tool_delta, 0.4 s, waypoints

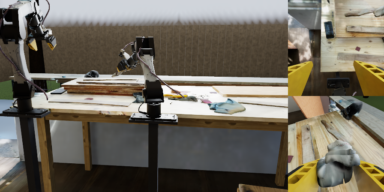R -150 170 1560, -67 60 44, 55 1 83, 60. L -574 21 1331, 8 88 46, 99 -2 -13, 94. Camera 326, 0 22 97, 100 0 0

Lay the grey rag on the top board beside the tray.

R464505502501493501499 L500500500
